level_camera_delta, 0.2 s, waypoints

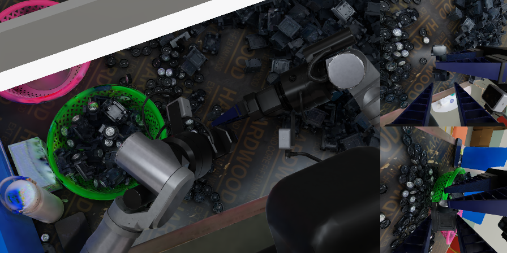R 62 1060 310, -81 50 -31, -43 -86 -28, 40. L 74 1052 270, 44 79 42, 77 -57 27, 40. Camera 1211, 0 96 28, 100 0 0

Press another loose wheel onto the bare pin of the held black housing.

R500500499500500500475 L502504472501502502499
